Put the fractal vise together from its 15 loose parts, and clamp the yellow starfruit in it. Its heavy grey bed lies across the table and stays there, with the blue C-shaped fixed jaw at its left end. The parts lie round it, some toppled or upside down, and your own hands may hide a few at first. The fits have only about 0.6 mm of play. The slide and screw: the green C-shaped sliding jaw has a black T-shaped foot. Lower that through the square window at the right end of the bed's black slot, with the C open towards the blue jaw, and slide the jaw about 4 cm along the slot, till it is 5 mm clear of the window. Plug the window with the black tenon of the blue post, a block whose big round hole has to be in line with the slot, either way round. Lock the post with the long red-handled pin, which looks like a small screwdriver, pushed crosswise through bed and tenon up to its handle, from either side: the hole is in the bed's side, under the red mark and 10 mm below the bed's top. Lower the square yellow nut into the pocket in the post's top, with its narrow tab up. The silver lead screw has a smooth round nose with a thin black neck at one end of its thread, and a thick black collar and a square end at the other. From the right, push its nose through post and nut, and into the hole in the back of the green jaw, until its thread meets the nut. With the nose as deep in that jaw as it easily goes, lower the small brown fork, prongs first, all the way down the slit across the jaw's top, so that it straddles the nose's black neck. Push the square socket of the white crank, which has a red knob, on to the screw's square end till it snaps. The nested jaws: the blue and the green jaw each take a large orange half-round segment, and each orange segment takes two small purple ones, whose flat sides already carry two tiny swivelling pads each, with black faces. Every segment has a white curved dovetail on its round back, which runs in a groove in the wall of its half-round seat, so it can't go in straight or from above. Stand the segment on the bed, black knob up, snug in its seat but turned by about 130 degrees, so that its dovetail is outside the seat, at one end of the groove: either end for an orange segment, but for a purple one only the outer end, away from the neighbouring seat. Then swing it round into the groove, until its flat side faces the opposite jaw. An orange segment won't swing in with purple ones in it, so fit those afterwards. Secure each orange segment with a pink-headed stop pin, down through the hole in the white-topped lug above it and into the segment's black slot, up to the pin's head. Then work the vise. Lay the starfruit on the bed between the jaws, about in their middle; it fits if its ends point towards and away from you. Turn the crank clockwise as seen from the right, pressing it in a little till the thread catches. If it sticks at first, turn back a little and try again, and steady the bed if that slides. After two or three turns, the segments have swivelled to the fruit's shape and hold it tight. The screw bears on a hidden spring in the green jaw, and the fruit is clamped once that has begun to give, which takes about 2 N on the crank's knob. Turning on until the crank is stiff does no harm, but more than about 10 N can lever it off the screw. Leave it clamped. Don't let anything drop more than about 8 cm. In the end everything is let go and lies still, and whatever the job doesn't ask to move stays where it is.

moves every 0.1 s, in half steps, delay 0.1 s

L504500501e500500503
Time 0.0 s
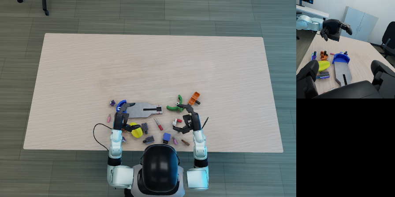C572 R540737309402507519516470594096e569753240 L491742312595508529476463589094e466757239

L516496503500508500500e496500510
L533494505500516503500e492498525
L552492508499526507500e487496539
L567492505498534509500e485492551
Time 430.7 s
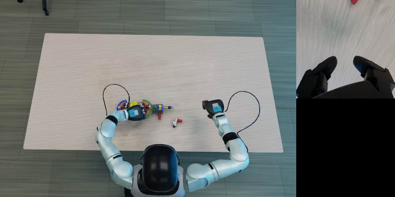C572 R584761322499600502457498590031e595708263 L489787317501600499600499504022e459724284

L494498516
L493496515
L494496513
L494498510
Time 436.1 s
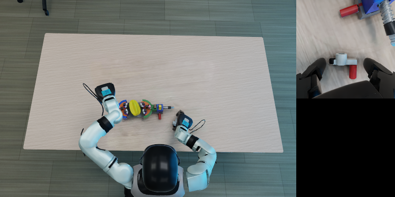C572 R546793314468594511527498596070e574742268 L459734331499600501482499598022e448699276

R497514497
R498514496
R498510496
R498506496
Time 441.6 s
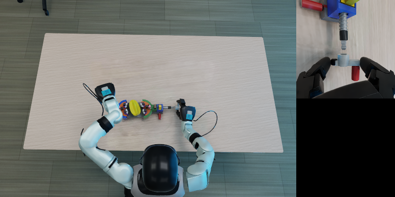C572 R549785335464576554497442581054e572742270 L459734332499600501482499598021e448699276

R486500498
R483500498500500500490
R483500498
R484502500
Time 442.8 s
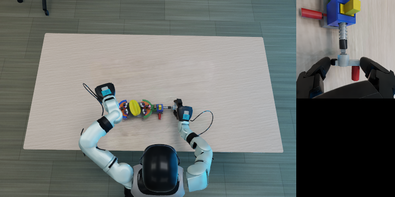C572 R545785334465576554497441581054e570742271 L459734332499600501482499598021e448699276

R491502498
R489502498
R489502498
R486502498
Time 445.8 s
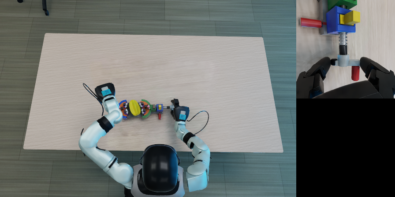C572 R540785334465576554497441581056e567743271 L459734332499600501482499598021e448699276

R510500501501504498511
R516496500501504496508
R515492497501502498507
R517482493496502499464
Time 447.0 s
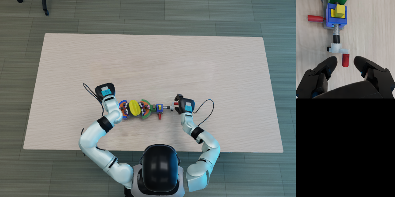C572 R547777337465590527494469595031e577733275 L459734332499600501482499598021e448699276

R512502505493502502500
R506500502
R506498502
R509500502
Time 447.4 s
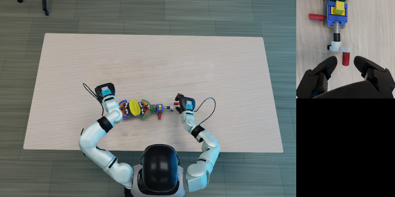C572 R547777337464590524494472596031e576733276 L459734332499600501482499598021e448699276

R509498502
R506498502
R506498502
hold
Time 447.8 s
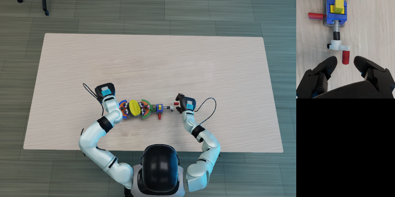C572 R548777338465590524495472596031e576733276 L459734332499600501482499598021e448699276

hold
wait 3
R500504500
R499508502
R496516502
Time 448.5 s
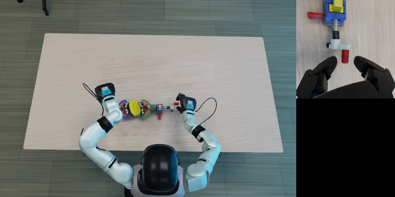C572 R548778338465590524496472596031e576733276 L459734332499600501482499598021e448699276

R493524502
R493526505
R498528506
R496522505
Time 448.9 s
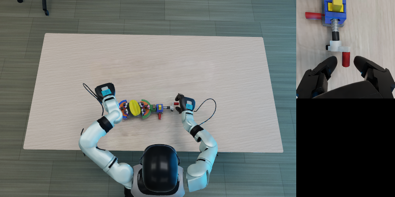C572 R547781338463590524496473596031e574734276 L459734332499600501482499598021e448699276

R500516503
R499508502
R497504500
R496502499500498497470
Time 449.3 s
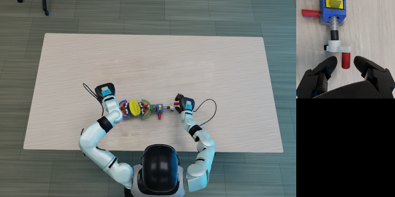C572 R547783339464590524497473596031e572736277 L459734332499600501482499598021e448699276

R496502499500498497470
R496502499500498497479
R496500499501498498488
R496500499501498498488
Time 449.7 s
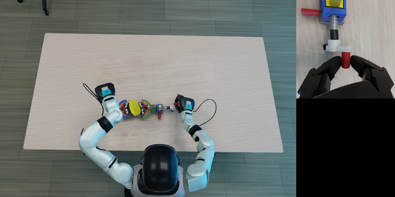C572 R547784339465590524496473596015e571736277 L459734332499600501482499598021e448699276

R496500499500498500488
hold
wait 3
R495504503
R492508506
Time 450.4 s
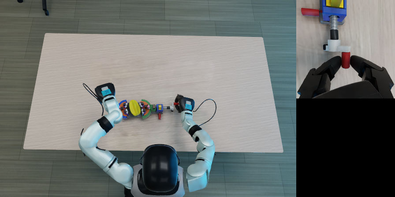C572 R547784339465591524496473596015e571736277 L459734332499600501482499598021e448699276

R493512508
R495514506
R493516505
R495514503
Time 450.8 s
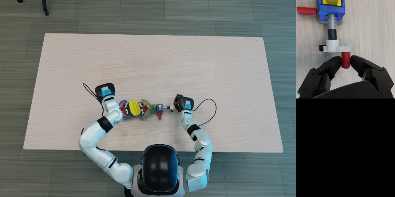C572 R547786340466591524496473596015e568737278 L459734332499600501482499598021e448699276

R496514502
R496514499
R496516499
R494514498
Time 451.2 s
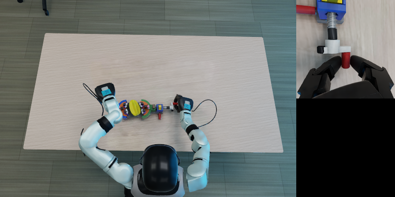C572 R547788340465591524496473596015e565738278 L459734332499600501482499598021e448699276

R497514495
R497512492
R496514489
R496514489
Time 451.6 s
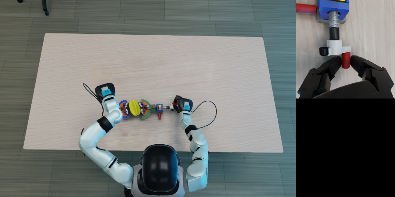C572 R546790340465591524496473596015e564739277 L459734332499600501482499598021e448699276

R498512487
R497510485
R496510483
R498508487
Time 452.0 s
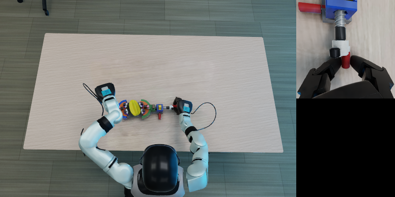C572 R546793337465591524496473596015e565740276 L459734332499600501482499598021e448699276

R498504487501500498490
R497504485
R500502482
R497502485
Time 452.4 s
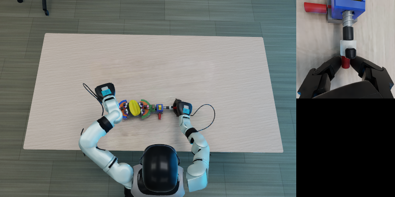C572 R546793335465591524496473596015e566740275 L459734332499600501482499598021e448699276

R499498486
R497498485
R497496482
R497496485
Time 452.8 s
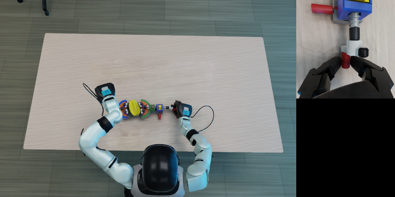C572 R546793333466591524496473596015e569740273 L459734332499600501482499598021e448699276

R496494486
R496492486
R496490486
R498490487
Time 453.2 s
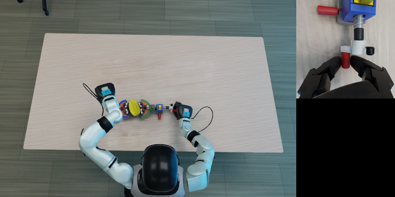C572 R546791330466591524495473596015e572740272 L459734332499600501482499598021e448699276

R496490489
R495488490
R495486490
R495486490
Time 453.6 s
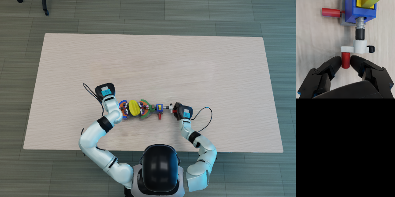C572 R546789329467591524495473596015e575739271 L459734332499600501482499598021e448699276

R495486493
R495486496
R494484498
R494486498
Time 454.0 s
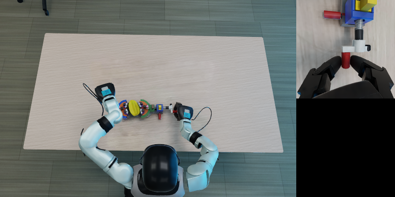C572 R546787328467591524495473596015e576738271 L459734332499600501482499598021e448699276

R493484502
R493484505
R493482508
R495484506
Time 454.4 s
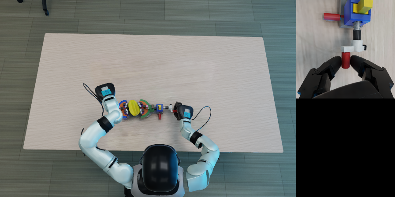C572 R546785328467591524495473596015e577737271 L459734332499600501482499598021e448699276

R495484509
R495486512
R495484515
R495486515
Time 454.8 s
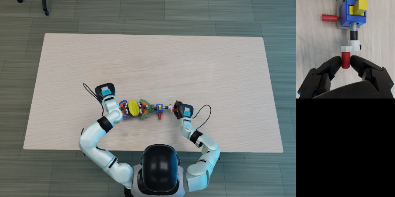C572 R545783330467591523495473596015e577736272 L459734332499600501482499598021e448699276

R495488515
R496490517
R494490519
R494492516
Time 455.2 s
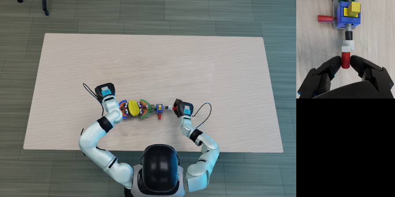C572 R545781332467591524495473596015e576736274 L459734332499600501482499598021e448699276

R494496516
R494498516
R493500518
R495500515
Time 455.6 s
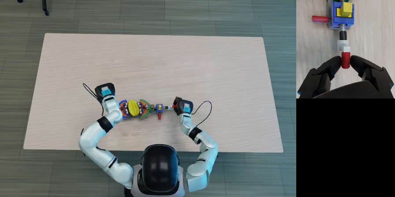C572 R545781335467591524496473596015e575735275 L459734332499600501482499598021e448699276

R494504513
R494506513
R494506516
R492506512
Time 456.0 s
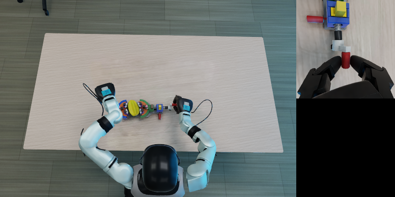C572 R545782337466591524496473596015e572736276 L459734332499600501482499598021e448699276

R494510510
R494512510
R492512509
R495512509
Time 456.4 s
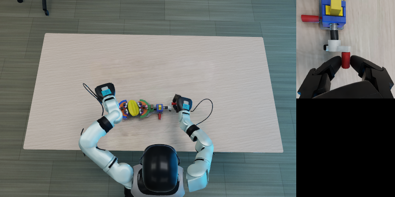C572 R544783339466591524496473596015e569736277 L459734332499600501482499598021e448699276

R495512506
R495514503
R495514503
R495512503
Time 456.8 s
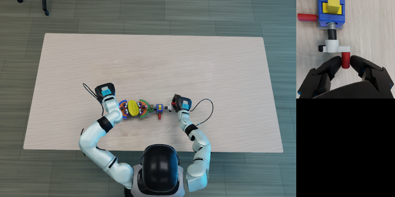C572 R544786340466591524497473596015e566737278 L459734332499600501482499598021e448699276

R493512502
R494512500
R496514499
R496512499
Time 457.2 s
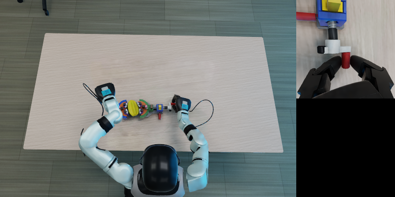C572 R544789340466591524496473596015e564738278 L459734332499600501482499598021e448699276

R497512495
R497514492
R496516489
R496514489
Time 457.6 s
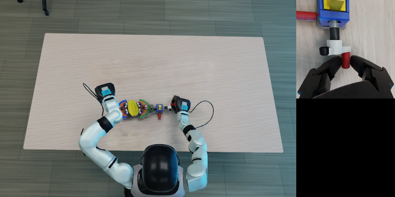C572 R543790340466591524496473596015e563739278 L459734332499600501482499598021e448699276

R498512487
R497512485
R496510483
R496508486
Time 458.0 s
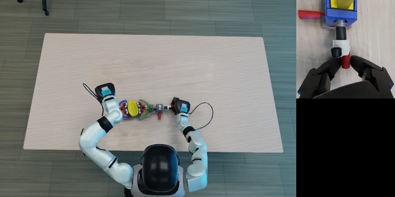C572 R543792337465591524496473596015e563740276 L459734332499600501482499598021e448699276

R499506486
R497504485
R496504480
R496502483
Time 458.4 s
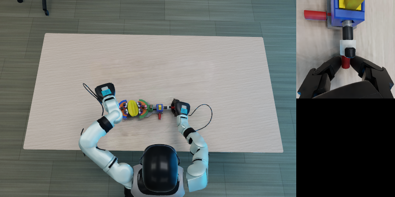C572 R543793335465591524496473596015e565741275 L459734332499600501482499598021e448699276

R496500483
R497498482
R497496482
R497496485
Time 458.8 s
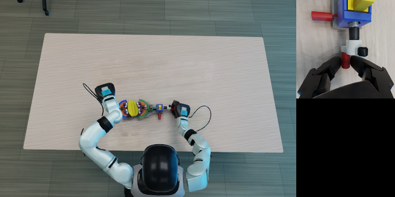C572 R543793333466591524496473596015e568741274 L459734332499600501482499598021e448699276

R496494486
R496492486
R496492483
R496492486
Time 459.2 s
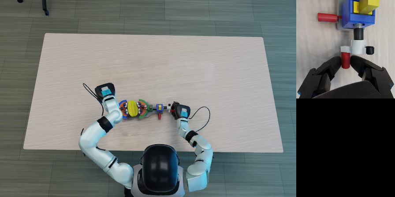C572 R543791330466591524495473596015e570741272 L459734332499600501482499598021e448699276

R495490488
R495488490
R495486490
R495488490
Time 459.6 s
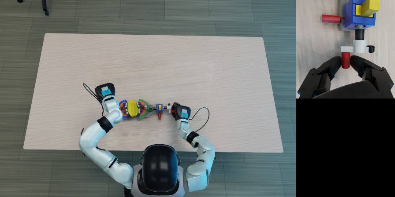C572 R543789329467591524495472596015e573740272 L459734332499600501482499598021e448699276

R494488492
R494486495
R493484496
R493486496
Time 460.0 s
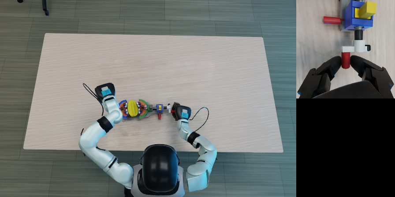C572 R543787328467591525495472596015e574739271 L459734332499600501482499598021e448699276

R492486501
R492484503
R492482506
R492484506
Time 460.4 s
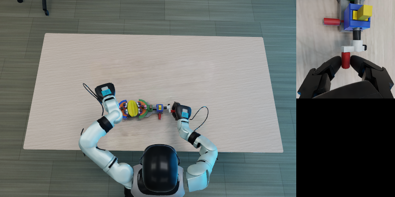C572 R543785328467591524495473596015e575739272 L459734332499600501482499598021e448699276

R493486508
R494486510
R494484513
R492486512
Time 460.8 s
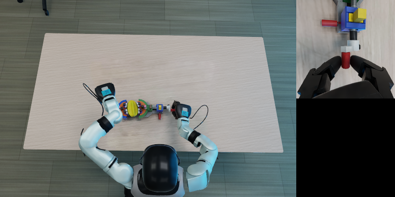C572 R543783330467591524495473596015e575738273 L459734332499600501482499598021e448699276

R494488513
R494490516
R493492518
R494494516
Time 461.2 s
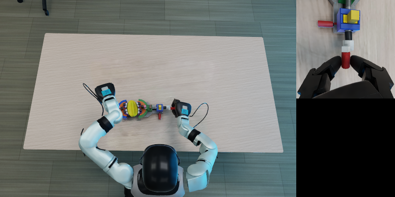C572 R542781332467591524495473596015e574737274 L459734332499600501482499598021e448699276

R493496515
R493498515
R493500518
R493502515
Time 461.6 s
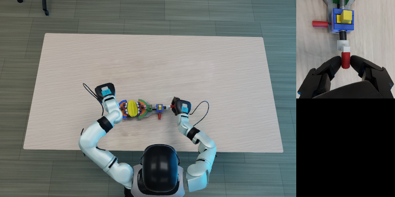C572 R542781335467591524496473596015e573736275 L459734332499600501482499598021e448699276

R492504512
R492506512
R491508513
R492508512
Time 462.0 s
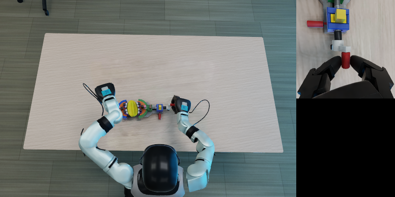C572 R542782337467591524496473596015e571736276 L459734332499600501482499598021e448699276

R493504508
R493500502
R492498501
R492498501
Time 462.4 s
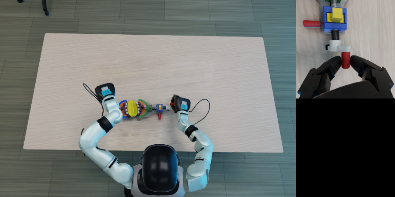C572 R542782338466591524497473596015e569737277 L459734332499600501482499598021e448699276

R492498501
R493498499
R494498500
R493498499
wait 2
R497504503
R499510507
R502512507
R502512507
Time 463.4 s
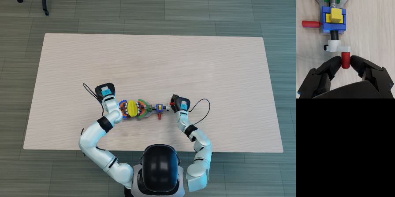C572 R541783339466591524496473596015e568737277 L459734332499600501482499598021e448699276

R500514506
R502512504
R502514504
R500516503
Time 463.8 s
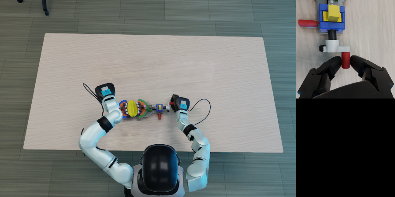C572 R541785340466591524496473596015e566738278 L459734332499600501482499598021e448699276

R502512501
R500512500
R498514499
R501514498
